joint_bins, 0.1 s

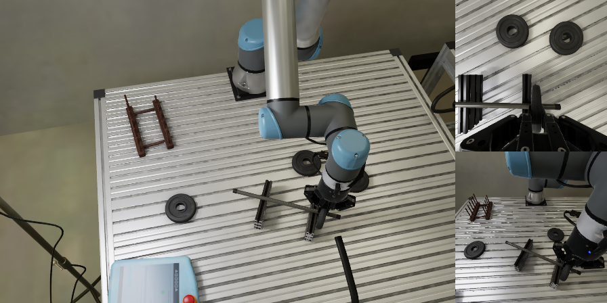R joints 81 -71 104 -123 -89 19, 582 43 96, 0 -1 -100, 48 88 -1, 17. Camera 997 -316 1126, -53 12 -84, 22 98 0

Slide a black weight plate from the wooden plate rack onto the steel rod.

128 128 128 127 128 128 88
